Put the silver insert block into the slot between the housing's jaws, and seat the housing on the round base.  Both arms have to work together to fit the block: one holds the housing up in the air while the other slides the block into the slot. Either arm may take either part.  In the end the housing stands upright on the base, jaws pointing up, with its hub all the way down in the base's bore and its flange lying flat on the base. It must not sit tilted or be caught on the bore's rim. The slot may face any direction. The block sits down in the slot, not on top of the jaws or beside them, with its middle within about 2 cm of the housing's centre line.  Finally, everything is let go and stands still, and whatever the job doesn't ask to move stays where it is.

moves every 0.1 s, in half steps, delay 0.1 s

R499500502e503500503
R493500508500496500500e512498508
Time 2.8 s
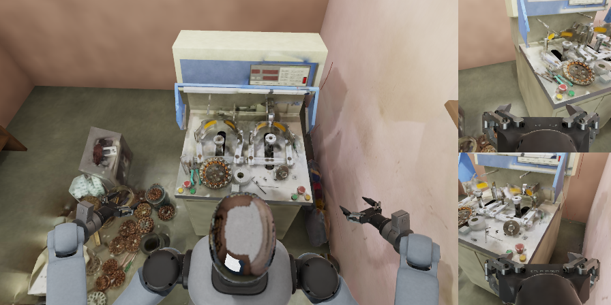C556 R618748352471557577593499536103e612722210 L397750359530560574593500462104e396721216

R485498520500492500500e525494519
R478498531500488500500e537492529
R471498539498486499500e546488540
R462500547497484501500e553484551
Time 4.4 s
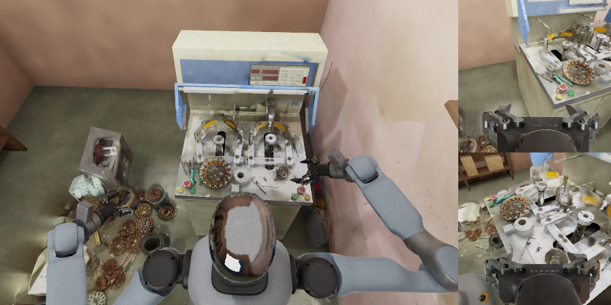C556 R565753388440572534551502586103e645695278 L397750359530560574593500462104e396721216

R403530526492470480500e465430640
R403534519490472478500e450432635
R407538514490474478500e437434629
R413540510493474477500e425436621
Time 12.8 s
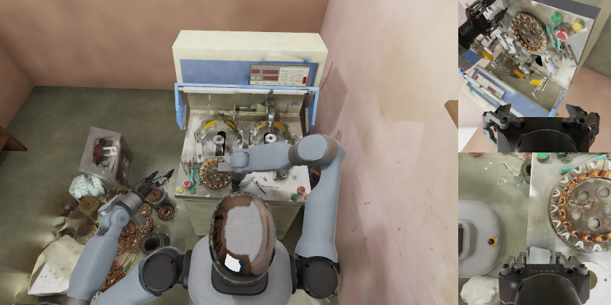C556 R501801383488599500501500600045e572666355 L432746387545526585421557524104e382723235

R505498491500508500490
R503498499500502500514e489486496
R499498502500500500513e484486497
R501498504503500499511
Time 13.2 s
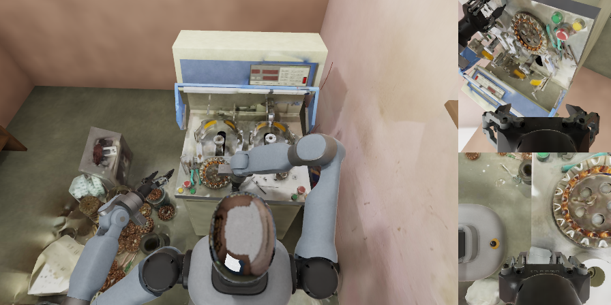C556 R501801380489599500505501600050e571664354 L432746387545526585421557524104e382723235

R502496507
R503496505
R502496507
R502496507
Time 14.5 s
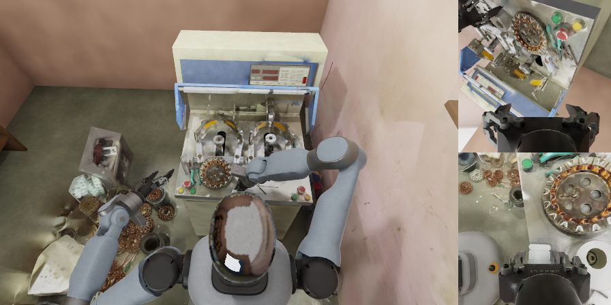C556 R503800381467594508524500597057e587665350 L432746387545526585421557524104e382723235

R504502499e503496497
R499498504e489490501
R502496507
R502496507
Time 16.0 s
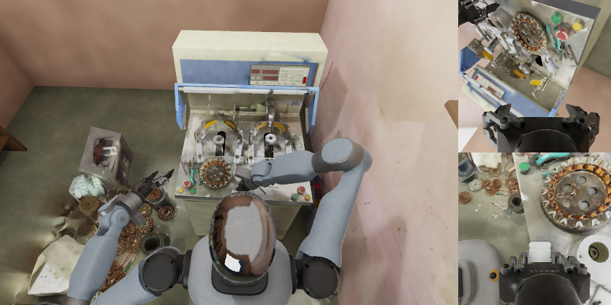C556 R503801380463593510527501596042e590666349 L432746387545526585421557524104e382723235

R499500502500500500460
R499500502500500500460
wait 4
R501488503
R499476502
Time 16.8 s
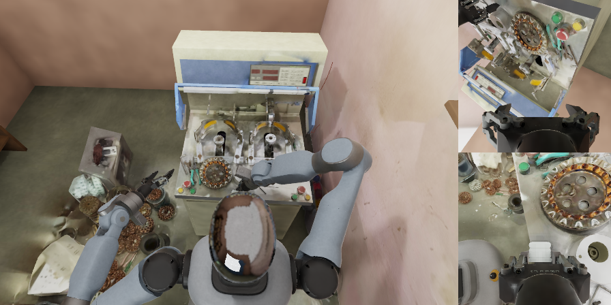C556 R504801380463593509527501596042e590665349 L432746387545526585421557524104e382723235

R501446504503498503490
R503424503503498505490
R515406513509494511490
R522396517513490519490e564450432
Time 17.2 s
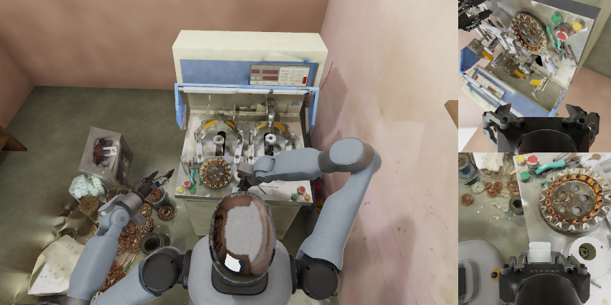C556 R505790381461592510525500597042e595660343 L432746387545526585421557524104e382723235

R535410522515490524490e578472426
R543430524519488527490
R549444524521488528490
R550446527522488528490
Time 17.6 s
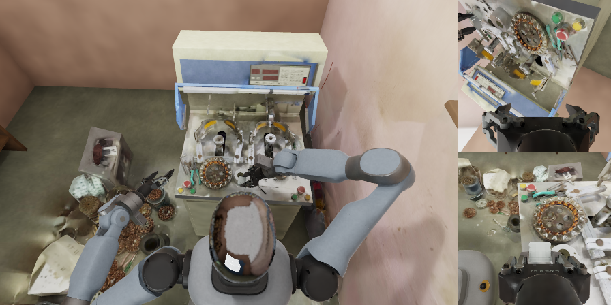C556 R513772386442580517516490598042e612656328 L432746387545526585421557524104e382723235

R553442530523490526490
R560436536523492526490
R562426541525492527490
R567424545526494525490
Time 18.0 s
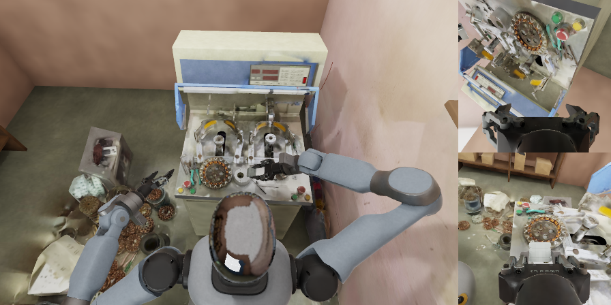C556 R523761391428565523511478597042e626662316 L432746387545526585421557524104e382723235

R569420545528494524490
R569418545528494524490
R571418546526496523490
R571416546529498522490
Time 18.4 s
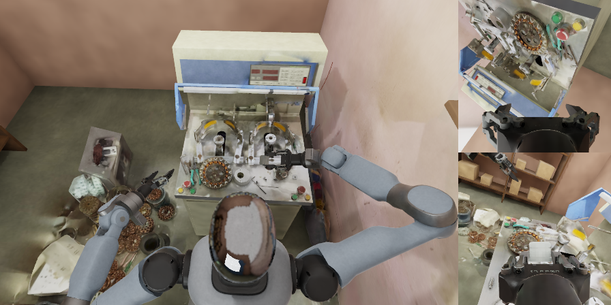C556 R537745398416547529510462592042e634669305 L432746387545526585421557524104e382723235

R543448531517500512490
R515484513505502504490
R497494501
R496494501
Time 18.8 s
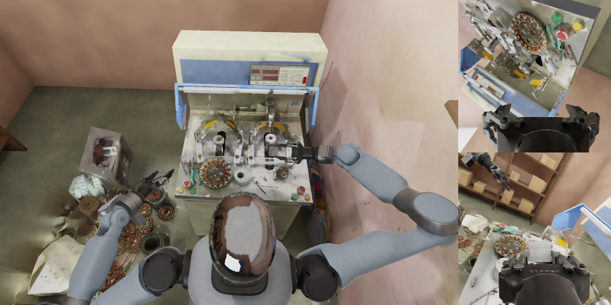C556 R544738403413538532513454588042e637672301 L432746387545526585421557524104e382723235

R496494499
R496494499
R496492501
R497492501
R497494501
R496494501
R497492501
R497492501
R496492501
R497492501
R497492501
R497492501
R497492501
R497492501
R497494501
R498496499
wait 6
L497500503e497498503
L493500510501500504500e490492511
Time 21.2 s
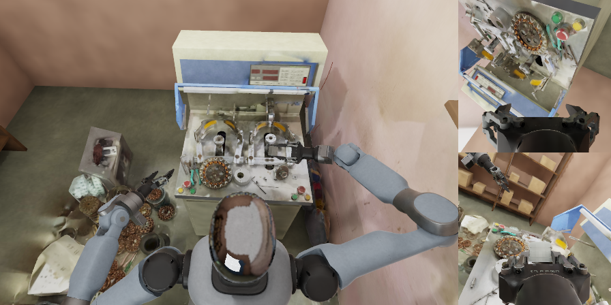C556 R544737403413537533513454588042e637673301 L432746388545526585421557524104e381723235

L487500521503502509500e480482523
L481498534507506517500e471472537
L477498545510508520500e464466552
L480496556512510523500e461460563
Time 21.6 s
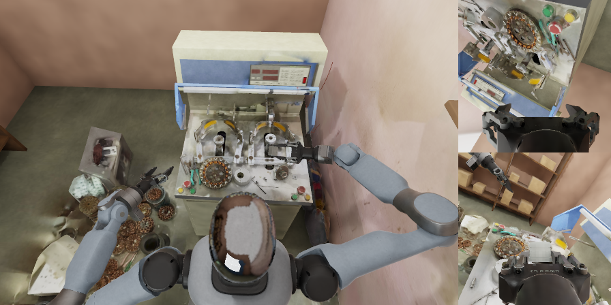C556 R544737403413537533513454588042e637673301 L430745393546527585417548529104e377719241

L485494565512514527500e460454579
L495490574515518530500e462450593
L508490580517524531500e466448605
L525490584519528531500e473450617
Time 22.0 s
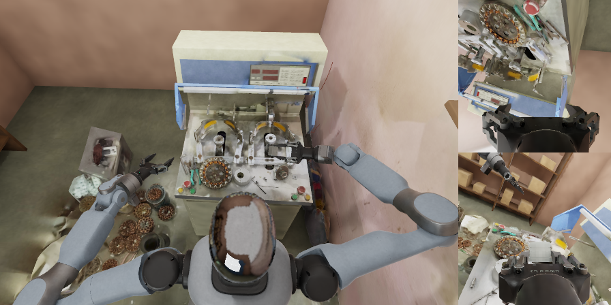C556 R544737403413537533513454588042e637673301 L430743407551527582415527544104e369709259

L543492589523532533500e484452629
L567496587523538533500e495456639
L587504581521542532500e508464645
L607510572522544530500e522472648
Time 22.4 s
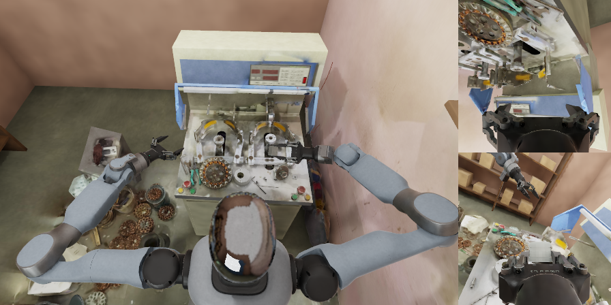C556 R544737403413537533513454588042e637673301 L443742424566528570427498569104e367700286

L623520561524548531500e536478648
L640528547522552528500e551488649
L649538533519552525500e565500645
L654546518520554523500e578508636
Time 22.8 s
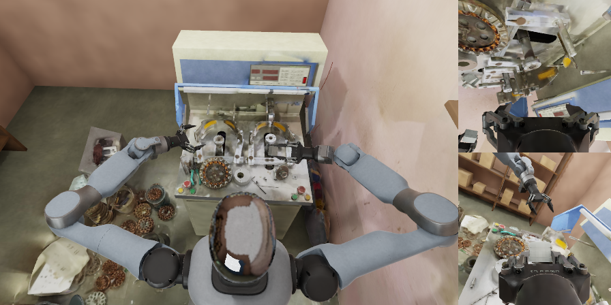C556 R544737403413537533513454588042e637673301 L476747435583535543467469589104e378696321

L655556502518554523500e588516625
L652560490517552520500e596524613
L648562478516550516500e600530600
L638564469514548515500e603532586
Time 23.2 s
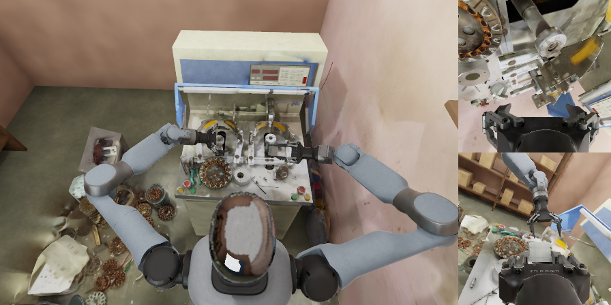C556 R544737403413537533513454588042e637673301 L506758432589543516505456590104e394699343

L626564461512544514500e603534571
L614556459511540512500e599534557
L600554457510536509500e593532545
L586548461508532509500e583530535
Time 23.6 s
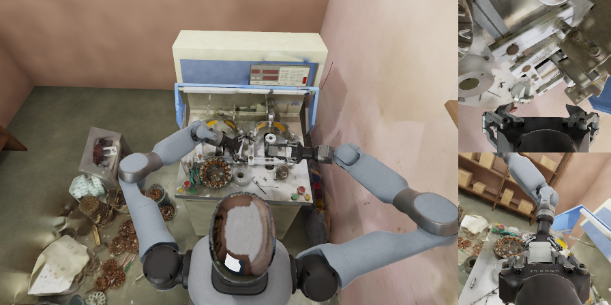C556 R544737403413537533513454588042e637673301 L535772421584553489541450576104e417706358

L570540464506526506500e572526525
L555530472505520504500e556522516
L536524478503514503500e541516511
L523512488501508503500e523510505
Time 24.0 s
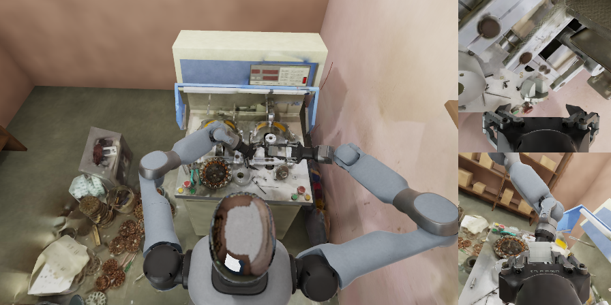C556 R544737403413537533513454588042e637673301 L547779414579557477555450566104e429710362

L507504498e508504502
hold
hold
hold
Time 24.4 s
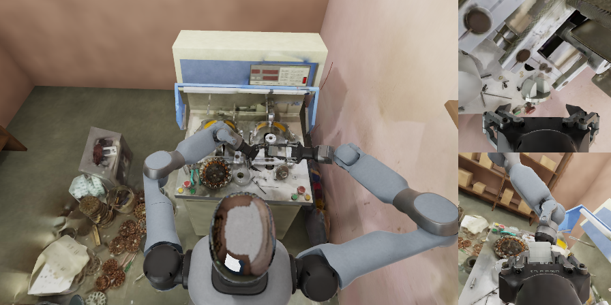C556 R544737403413537533513454588042e637673301 L548779414578558476557450566104e432711363

hold
L512510495
L525522493499498502500
L533530490497498503494
L532532491497498503494
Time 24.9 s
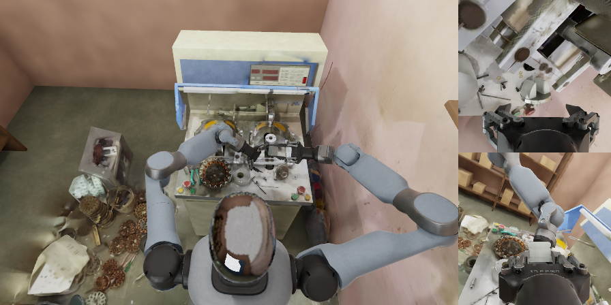C556 R544737403413537533513454588042e637673301 L552782413578558477557451566103e434712363

L529532495499498504494
L530532493
L530530493499498504500
L530532493
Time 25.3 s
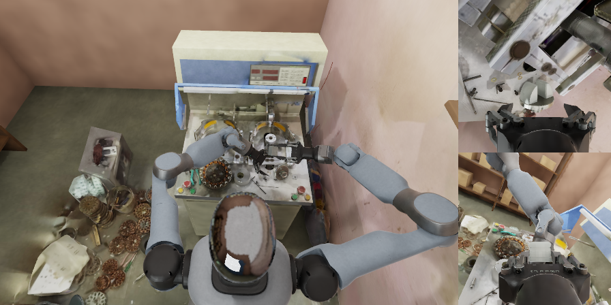C556 R544737403413537533513454588042e637673301 L559788411577559477557453567097e440715364

L518518497
L513518498
L515518500
L521520494
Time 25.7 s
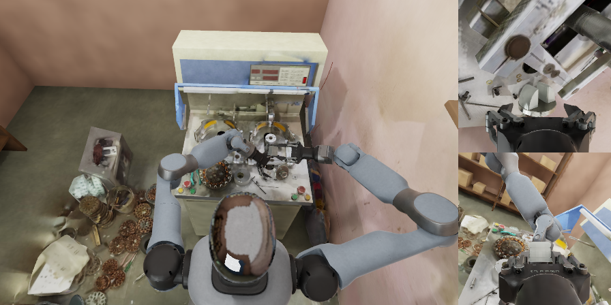C556 R544737403413537533513454588042e637673301 L563792410577560477557453567097e444717364

L511514497
L506512500e510492503
L506512500e510492503
L509508497
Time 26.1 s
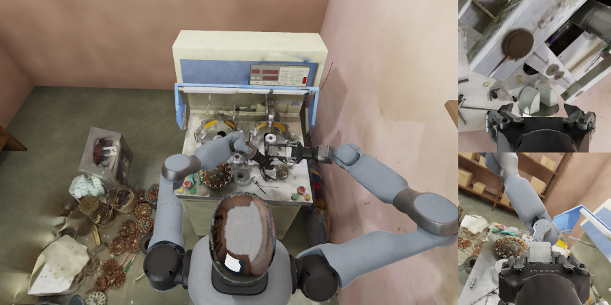C556 R544737403413537533513454588042e637673301 L565794410577560477557453568097e446717365

L509506499
L506508500
L507510498
L507508498
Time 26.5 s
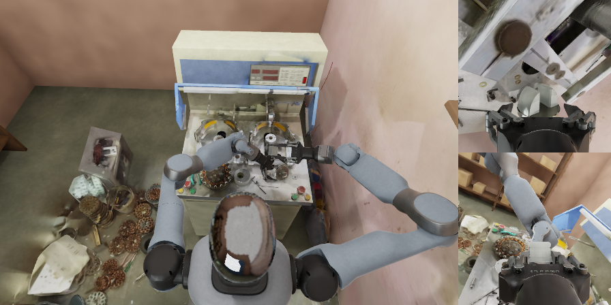C556 R544737403413537533513454588042e637673301 L567795409577560477557453568097e448718365

L507506498
L502506501500498500460
L499504502500498500460
L498504499499500502460
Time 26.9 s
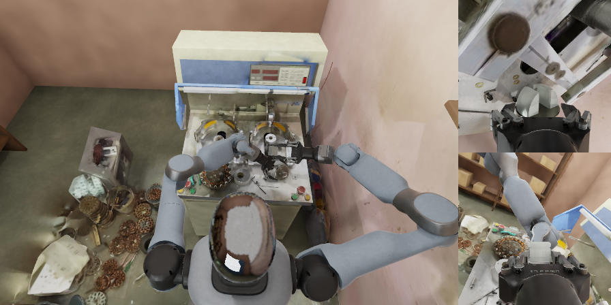C556 R544737403413537533513454588042e637673301 L568795409577560477557453568084e449718365

L498504499499500502460
L498504499499500502460
L498504499500500500460
L498504499
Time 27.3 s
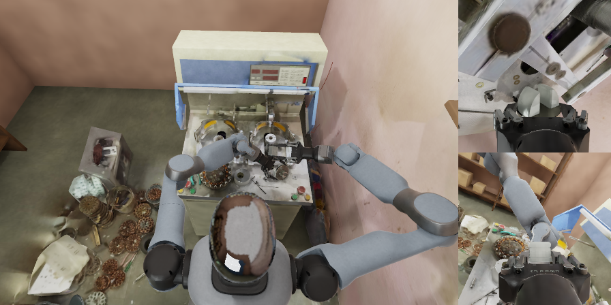C556 R544737403413537533513454588042e637673301 L568796409577560477557453568081e448718365

L498504499
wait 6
R499500502508498496490 L489474501491490501490
R499500502513496494490 L481444500482480503490
R498498499509496497490 L487442500485484500490
R500496500511496497490e509518490 L502434501485482493490
R499498502516496495490e510522489 L503436497479476493490
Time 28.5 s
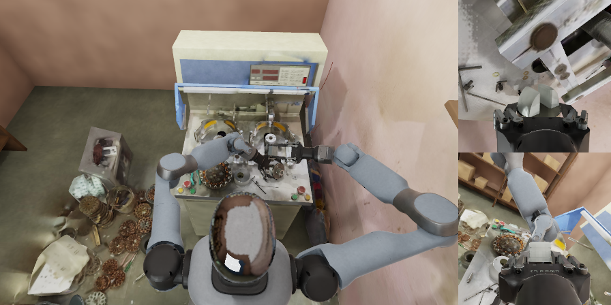C556 R544737403414538533509447584042e637673301 L563792409578560480549463579081e441715364

R499500502519496493490 L496440501479472493490e455468496
R496500499517494493490 L497442503479472493490e459466495
R496498499517494493490 L495452496479474493490
R498498499519494493490e507520492 L495460496477472493490
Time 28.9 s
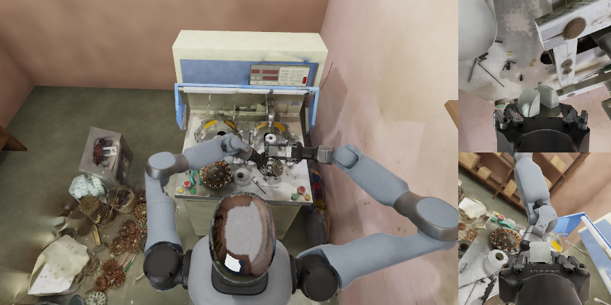C556 R544737404415538535503436577042e639676299 L561785409582556487530477593081e432711363

R498498499516494495490e509522490 L496460499475472492490
R497500501516496495490 L501458498476474490490e469484492
R497500501517496493490 L499460497476474488490e469482492
R496498499517494493490 L494466500478474491490
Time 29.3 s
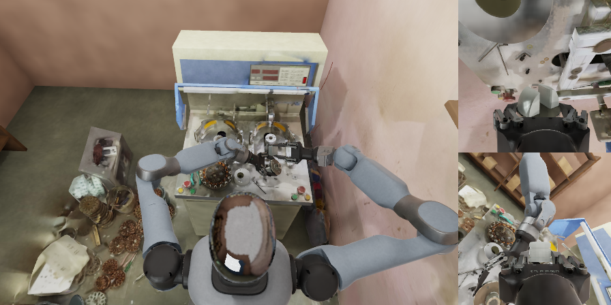C556 R544737404415538537497427568042e640679297 L558782408586551495508495600081e424712361

R496498499517494493490 L494468500478474491490
R496500499517494493490 L497464497476476488490
R496500499517494493490e506518494 L497460495476476488490e472490489
R498500499517494493490e506520494 L496462499476474488490e474484490
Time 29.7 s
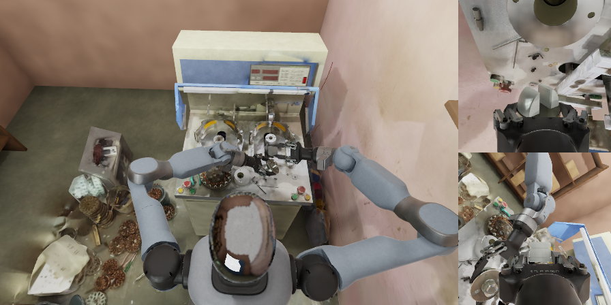C556 R544737404416538539489419557042e640680297 L555780408588547504488514598081e417712358

R497500501517494493490 L494466498476476488490
R496502501517494493490 L494468498475478486490
R496500501517494493490 L494468498475476486490
R496500499515494492490 L496464501475476486490e480482491
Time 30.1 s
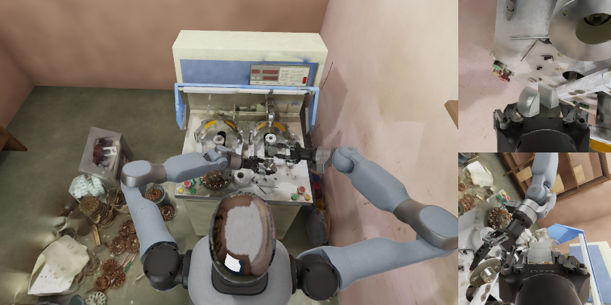C556 R544738405417538540482413546042e641682296 L551779408589544513471534589081e412712355

R496500499515494492490 L497462497476478484490e483472494
R496500499517494493490 L494464500477478486490
R496500499517494493490 L491466503475478486490
R496500501515494492490 L494466500474480483490
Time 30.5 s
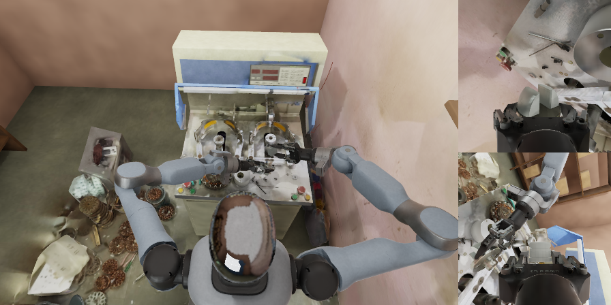C556 R543738405417538541475409533042e641683295 L548777407589540521459554573081e407711353

R496500501515494492490 L494464500475480481490e483484493
R496500501517494493490 L493466502476480482490e487474496
R496502501517496493490 L491466503476480484490
R496502501516496490490 L491468503474480483490
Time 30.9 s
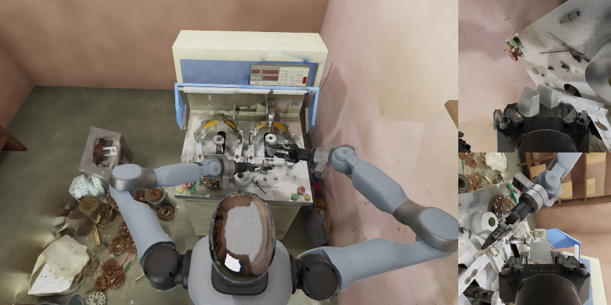C556 R543738405418538542468408521042e642684295 L545776407589537527455572553081e404711350

R494500500516494490490 L493468502475480481490
R494498500517494493490 L493464502475480479490e487482494
R496500501517494493490 L493464502475482479490e489474496
R496502501515494492490 L491466503476484482490
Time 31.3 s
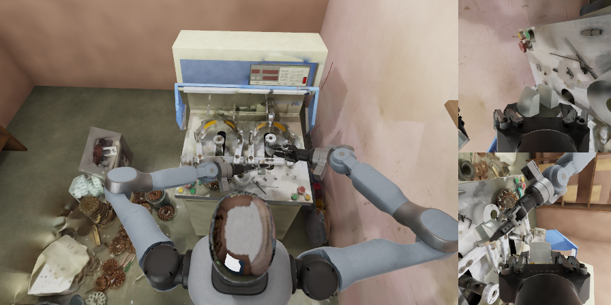C556 R542738405418538544461408508042e642684295 L542775406588534533457586527081e400711347

R495500503516494490490 L490468505475482481490
R493500502516494490490 L491470503475482479490
R492500499517494493490 L493466502475484479490e489482494
R492502499517492493490 L491466503473484479490e492474498
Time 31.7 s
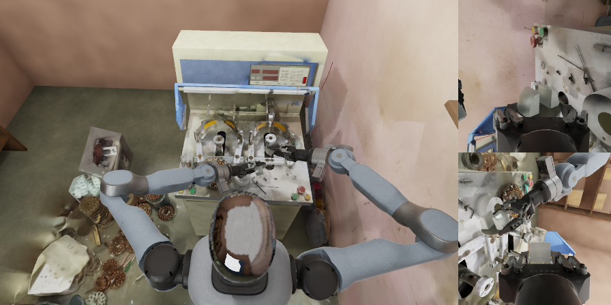C556 R541738406419538545455411495042e642685295 L538774406587532538465593502081e397711345

R492502499516492490490 L490464505477484480490
R491500503516494490490 L490468505476482477490
R489498501517494493490 L493470502474484477490
R490502499515492492490 L493468502476484477490e493484496
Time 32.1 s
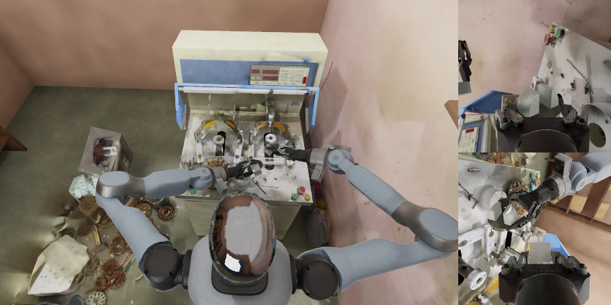C556 R540739406419538545450416481042e642685295 L534774406585530543478595477081e394710343

R489502501516492490490 L492466504476484477490e496476499
R489500503516494490490 L492468504478486478490
R487500500515492492490 L492468504476486476490
R484502499515490492490 L492470504474484475490
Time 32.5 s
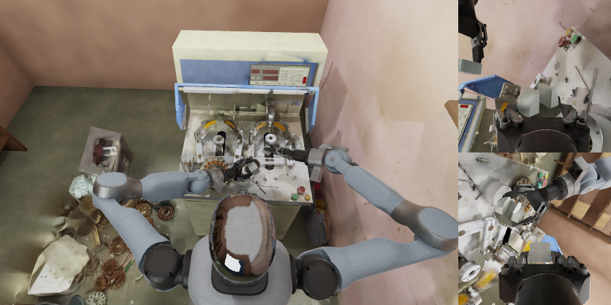C556 R538739406419539545445422469042e641684296 L531773406583529547495589456081e392709341

R485502501517492493490 L493468502476484476490e495484496
R485500501517492493490 L493466502476486476490e497476501
R480502498515490492490e493484517 L493468502478488476490
R475502498515488492490e491482520 L492468504476486476490
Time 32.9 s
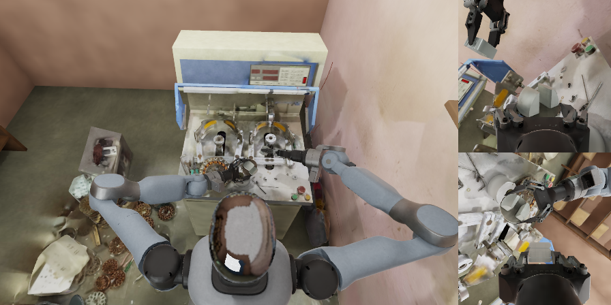C556 R535739406418538544444431455042e641683299 L527772406581527552516576437081e390708339

R473506498513488492490 L492472504474486475490
R473506500513490492490 L495468503477486474490e498484499
R475506500515488492490 L495468503478486472490e501478504
R473504498514488494490 L494470504479488474490
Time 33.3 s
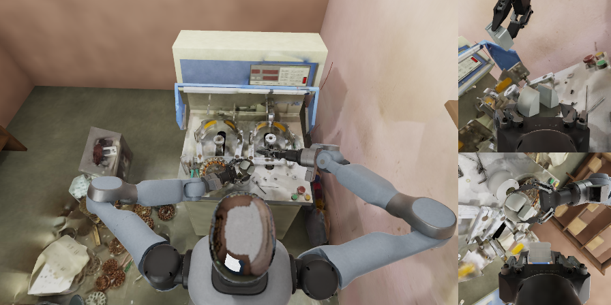C556 R530740405417538541444438445042e639681303 L524772406579526556533559426081e389709337

R477508501514488494490 L495470503477488474490
R479506501514488494490 L491472503477486474490
R480508502515490492490 L492470504478488472490e498488499
R480508502515490492490 L494468504478488472490e501482504
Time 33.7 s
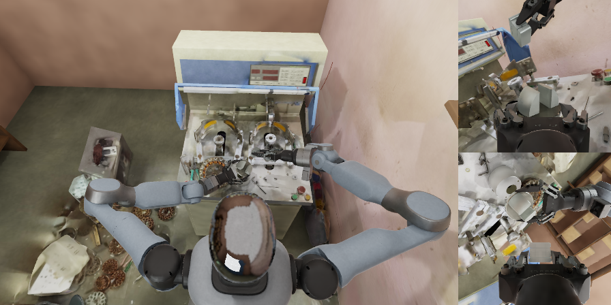C556 R525741405416538537447448433042e637680307 L520772406577524559549536421081e387709336

R479508500514488494490 L494472506479488474490
R480508502514488494490 L495472503479488472490
R484510503516490495490 L493474502478488472490
R484508503516490495490 L492470504478488470490e499486502
